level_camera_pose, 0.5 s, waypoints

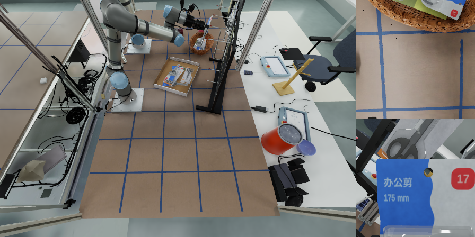R 206 595 1091, 95 31 -10, 12 -61 -78, 82. L 26 643 1484, 0 100 0, 1 0 -100, 87. Camera 997, -1 87 48, 100 1 0
R551649523595531490512439422082 L507661621500600500501500400087

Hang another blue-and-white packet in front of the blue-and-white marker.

R552625520598499478478500402042
